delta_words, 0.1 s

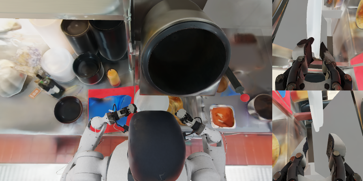R 262 1058 221, -81 -4 59, 8 -99 6, 41. L 0 1064 254, 93 -7 37, 7 100 2, 12. Camera 1256, 0 94 33, 100 -1 0

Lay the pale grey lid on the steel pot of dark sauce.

R left 11 down 2 near 4 tipaway 1 ccw 2 tipright 2 close 1 L right 1 near 1 tipaway 0 close 12
